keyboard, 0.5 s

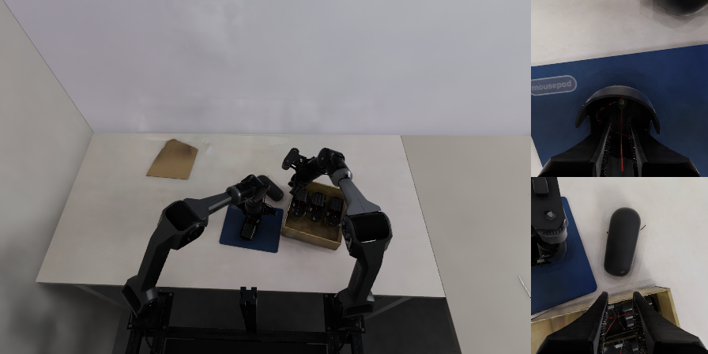R 119 903 568, -39 89 21, 51 2 86, 22. L -19 1015 486, 0 100 4, 96 1 -28, 15. Camera 1053, 2 84 54, 100 -2 0

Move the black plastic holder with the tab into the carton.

R> a12 f7 s4 k1 q2 l2 L> a49 r72 s29 k7 q15 l12 z32
